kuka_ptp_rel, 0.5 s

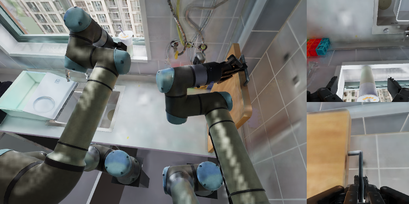R joints 102 -117 123 -151 -164 129, 332 -267 538, 42 -89 -15, 0 -17 99, 9. L joints 81 -110 100 -112 -87 -4, 484 281 458, 53 -3 -85, 6 100 0, 87. Camera -118 -33 983, 52 13 -85, 14 -99 -7

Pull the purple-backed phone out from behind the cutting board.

R: PTP_REL {A1 4.43, A2 -0.77, A3 -3.08, A4 19.48, A5 -2.55, A6 16.32}
R: GRIP(0.2)
L: GRIP(87.5)
